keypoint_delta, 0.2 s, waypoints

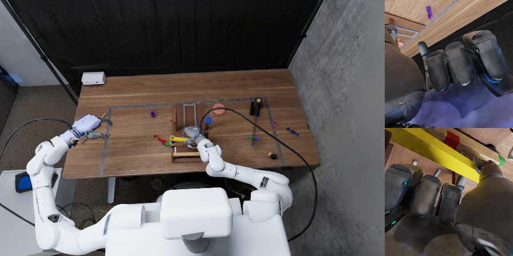R -43 1201 589, -25 97 3, -9 1 -100, 19, tips -58 -152 235, -56 -179 235, -27 -148 136, -6 -149 133, 15 -156 127. L -405 1032 559, 37 91 20, 10 -25 96, 36, tips -56 149 230, -55 194 230, -23 156 128, -5 159 123, 14 165 116. Camera 1304, 0 87 48, 100 0 0

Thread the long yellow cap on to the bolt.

R500509498499501481502500520t500500500i500500500m500500500 L500500500500499504500501496t500500500i500499500r500500500
